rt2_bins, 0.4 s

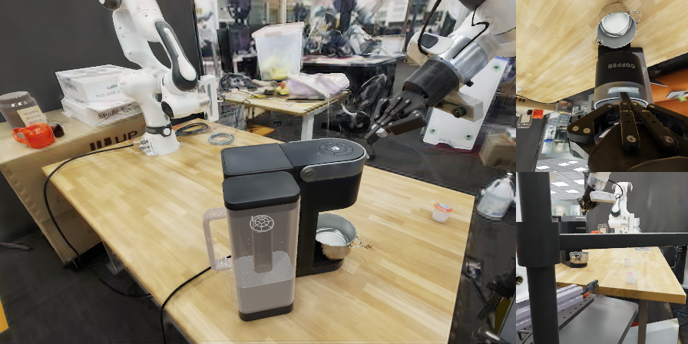R 498 102 322, 35 61 -71, -87 49 -1, 0. Camera 259 589 527, 69 -53 -50, -62 -78 -3

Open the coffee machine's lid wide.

0 134 141 98 130 128 127 255
